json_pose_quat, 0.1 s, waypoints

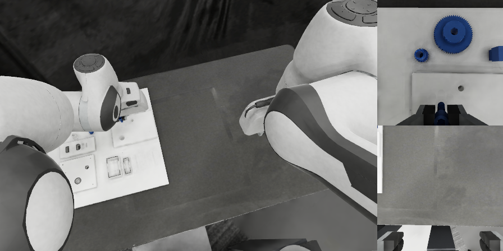R 325 -249 316, -4 -1 -100, -1 -100 1, 78. L 589 120 75, 2 1 -100, -3 -100 -1, 12. Camera 167 8 790, 41 -12 -90, -30 -95 -1
{"right": {"position": [0.325, -0.249, 0.316], "rotation": [0.005, 1.000, -0.003, -0.019], "gripper": 0.078}, "left": {"position": [0.589, 0.120, 0.075], "rotation": [0.006, -1.000, 0.014, -0.008], "gripper": 0.012}}

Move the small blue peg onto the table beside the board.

{"left": {"position": [0.563, 0.176, 0.076], "rotation": [0.000, -1.000, 0.023, 0.001], "gripper": 0.006}}
